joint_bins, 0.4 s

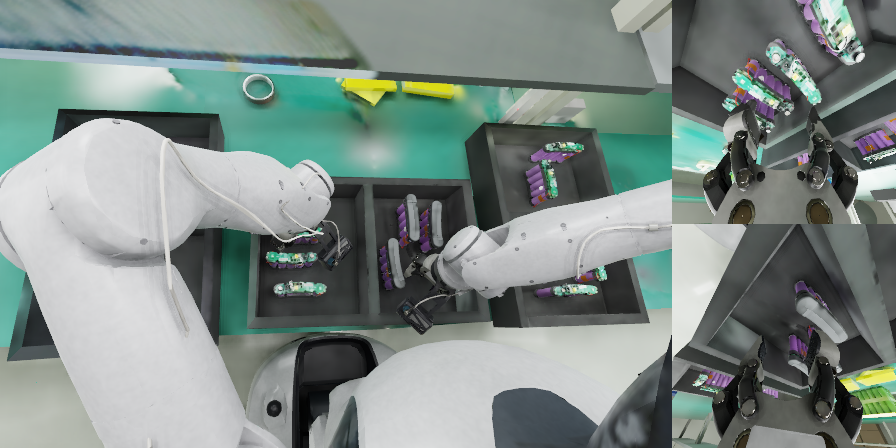R joints 33 -73 -54 -124 -35 -23 36, 257 -115 154, 2 0 -100, 70 71 1, 58. L joints -31 -68 58 -104 52 -35 -13, 359 177 155, 0 0 -100, -72 70 0, 64. Camera 159 204 927, 28 -16 -95, -5 -99 15

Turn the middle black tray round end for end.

113 117 146 113 165 169 161 120 138 109 121 164 161 113 165 136
